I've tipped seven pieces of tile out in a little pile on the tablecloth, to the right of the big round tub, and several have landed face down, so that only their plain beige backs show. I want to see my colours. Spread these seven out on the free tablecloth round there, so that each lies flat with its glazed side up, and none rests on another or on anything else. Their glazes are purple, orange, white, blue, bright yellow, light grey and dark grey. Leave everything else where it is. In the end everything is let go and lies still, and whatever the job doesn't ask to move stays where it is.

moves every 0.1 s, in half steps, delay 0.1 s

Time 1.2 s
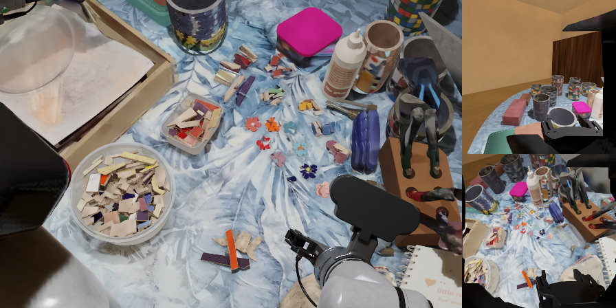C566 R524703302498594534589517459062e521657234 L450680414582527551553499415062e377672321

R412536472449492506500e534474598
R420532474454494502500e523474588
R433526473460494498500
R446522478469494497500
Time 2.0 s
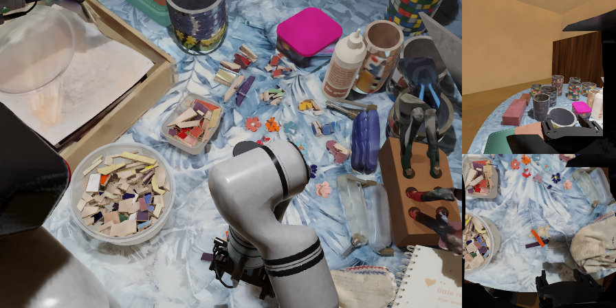C566 R502712294496599490591500459062e524653259 L450680414582527551553499415062e377672321

R503500499
hold
hold
hold
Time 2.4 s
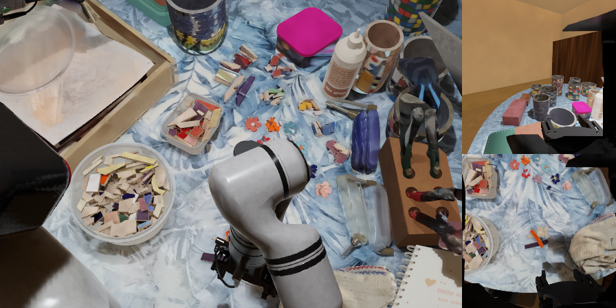C566 R503712294496599490591499459062e524652259 L450680414582527551553499415062e377672321

hold
R497512514504486501463
R493526530506472500463
R493542547509460499474
R489550558511450498492e508482520
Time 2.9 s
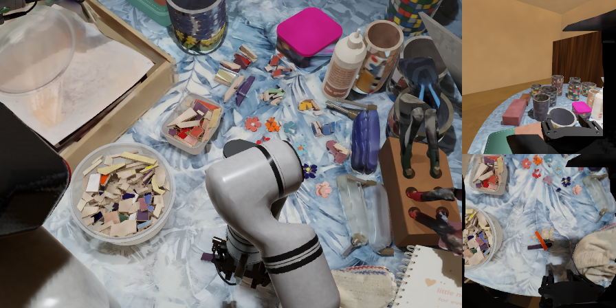C566 R502716297497600493596501472029e524652260 L450680414582527551553499415062e377672321

R488552560511452498500e504486523
R494550557510454497500
R495544543508466496500
R493536530505478498500
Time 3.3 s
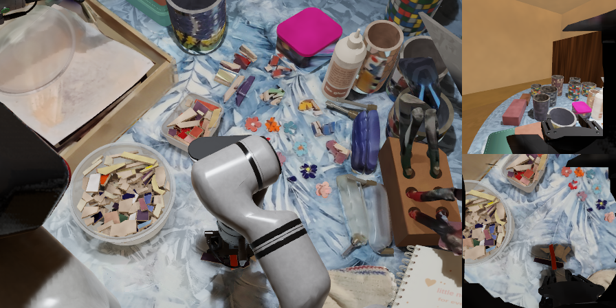C566 R500727308500600499600500506025e524651263 L450680414582527551553499415062e377672321

R497520514503490499500
R498506506
hold
hold
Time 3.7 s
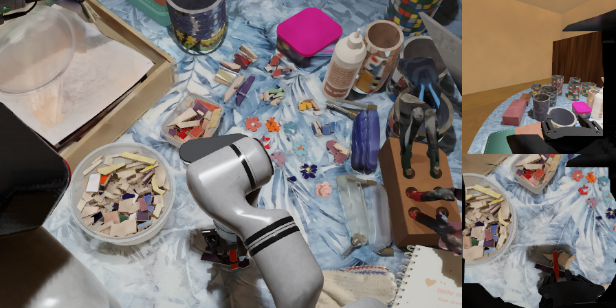C566 R499730311501600501599499513025e523651264 L450680414582527551553499415062e377672321

hold
R499506504
R499512504
R499512504
R499512504500502500500
R499514504
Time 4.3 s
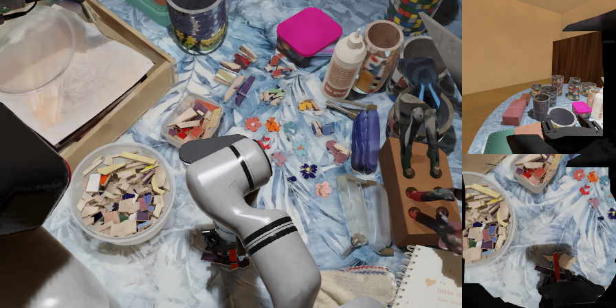C566 R499732311501600501599499513025e523652264 L450680414582527551553499415062e377672321

R499514504
R499512504500502500500
R497514503
R497512501
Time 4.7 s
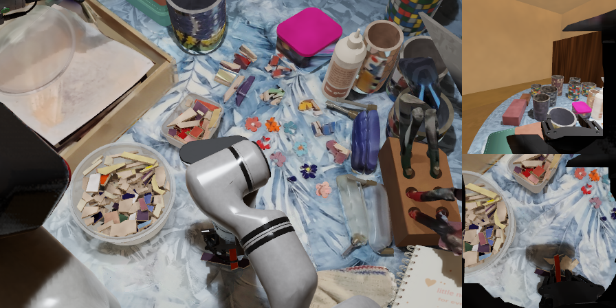C566 R499735312501600501599499512025e522653265 L450680414582527551553499415062e377672321

R497512501
R499514502500502500500
R500510500
R500506500
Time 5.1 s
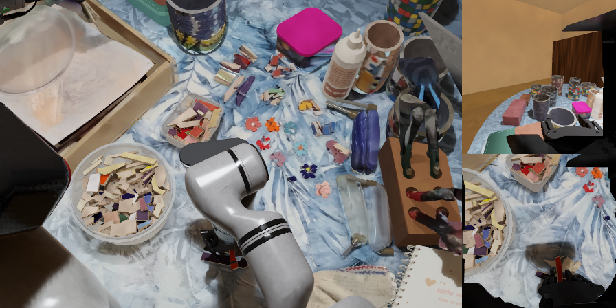C566 R498737312501600501599499511025e521654264 L450680414582527551553499415062e377672321

R500506500
R500508500
R500508500
R500506500
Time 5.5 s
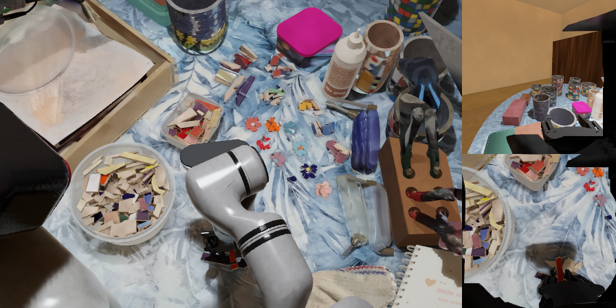C566 R498738312501600501599499511025e521654264 L450680414582527551553499415062e377672321

R500506500
R500500500
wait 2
R500496500
R501494498
R503496499
R503498497498502499495
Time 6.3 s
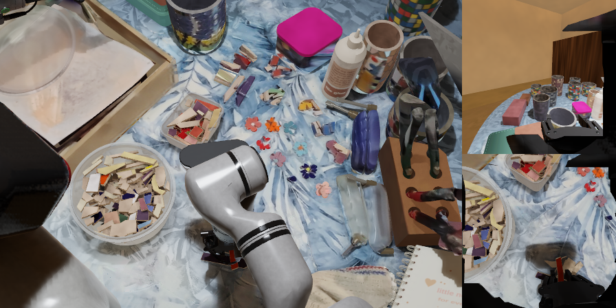C566 R498738312500600501599499511024e521654264 L450680414582527551553499415062e377672321

R503500497498502499495
R501502498498500499492
R500504500498500499495
R498502499500500500492
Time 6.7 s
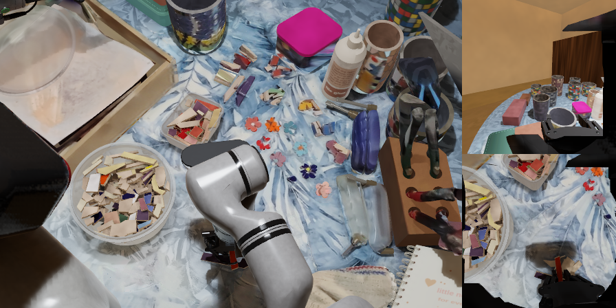C566 R499738312501600500599499511018e521654264 L450680414582527551553499415062e377672321

R500500500500500500493
R500500500500500500494
R502500501500500500495
R502500501500500500495
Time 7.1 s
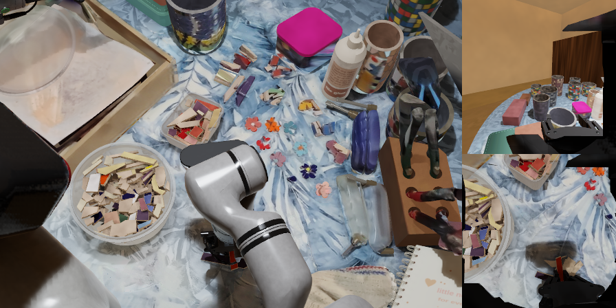C566 R498738312501600500599499511012e520654265 L450680414582527551553499415062e377672321

R502500501500500500495
R502490501500500500506
R502482501
R500468500
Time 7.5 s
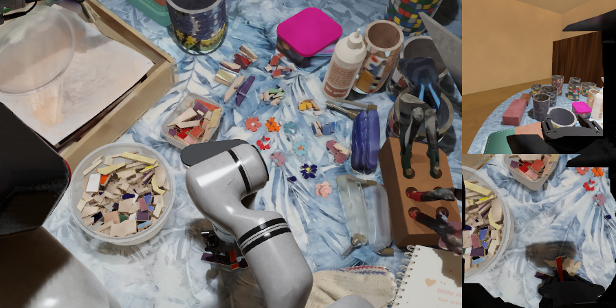C566 R499737312501600500599499511012e521654265 L450680414582527551553499415062e377672321

R499460497
R501474498
R501492498
hold
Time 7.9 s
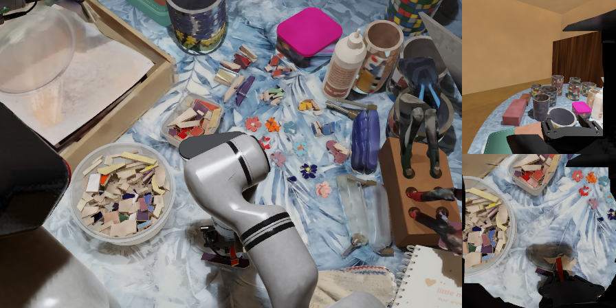C566 R499732312501600500599499511012e522652265 L450680414582527551553499415062e377672321

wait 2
R513498494500510500500
R525496490500520500500
R553510479503536499500
R567522474503548499500
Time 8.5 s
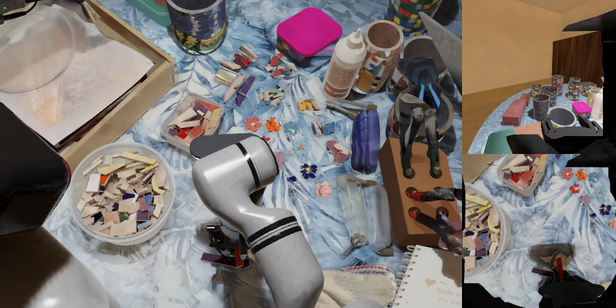C566 R502732311501600501600499501012e523652263 L450680414582527551553499415062e377672321

R571530471503546499500
R558530477504540500500
R536530484502526501500
R521526491500514500500
